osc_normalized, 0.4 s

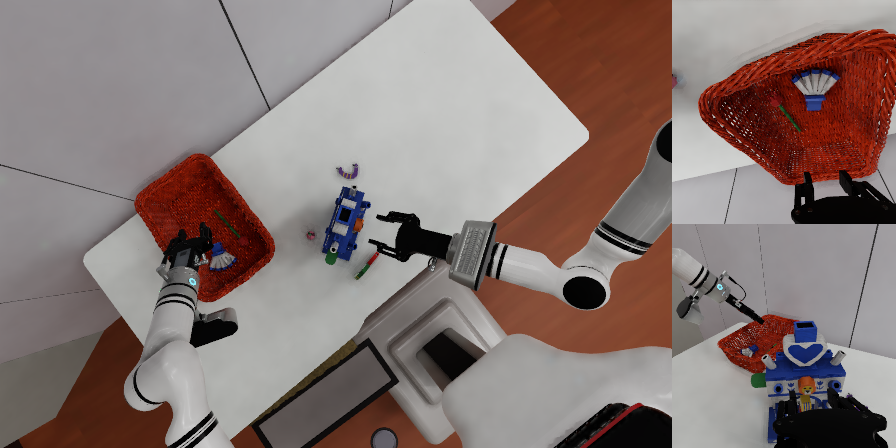R 366 -16 182, 72 49 -50, 56 -83 -1, 43. L 600 286 140, 62 -22 -75, 32 95 0, 39. Camera 381 80 825, 8 -6 -100, -61 -79 0

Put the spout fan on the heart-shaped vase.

[0.000, 0.000, 0.000, 0.000, 0.000, 0.000, -0.39, -0.109, 0.033, -0.188, 0.004, 0.017, 0.000, -0.23]
